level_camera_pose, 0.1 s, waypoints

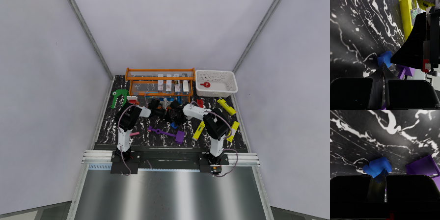R 76 945 391, -1 100 0, 50 1 -87, 0. L 41 940 430, 90 42 -8, 32 -78 -54, 0. Camera 975, -1 87 49, 100 1 0
R519736348499600500550501413000 L510735358590542492532422446000

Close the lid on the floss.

R520739346501600499550499414000 L510739355589544489533421449000
